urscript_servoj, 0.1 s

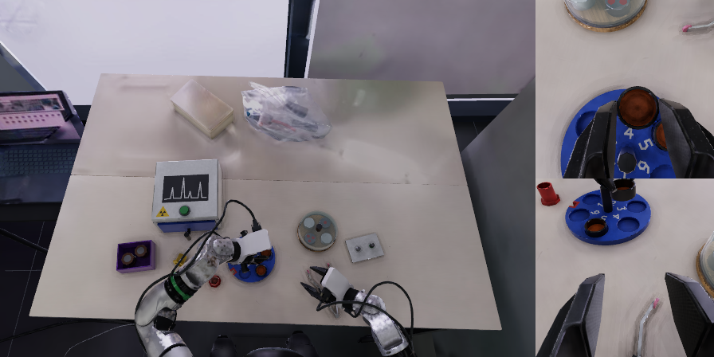R joints 3 -50 7 -31 36 27 35, 248 -91 61, 49 76 -42, 84 -54 -2, 42. L joints -54 46 -35 -15 -32 60 -44, 308 23 71, 19 -66 -73, -96 -28 1, 29. Camera 78 15 985, 43 0 -90, 2 -100 0
servoj([0.0606, -0.8709, 0.1302, -0.5328, 0.6287, 0.4733, 0.6047]) # right
rq_move(122) # right
servoj([-0.9371, 0.8086, -0.6129, -0.2585, -0.5559, 1.0392, -0.7722]) # left
rq_move(165) # left

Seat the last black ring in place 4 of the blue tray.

rq_move(120) # right
servoj([-1.0010, 0.7726, -0.6972, -0.2187, -0.5160, 1.1047, -0.7602]) # left
rq_move(255) # left
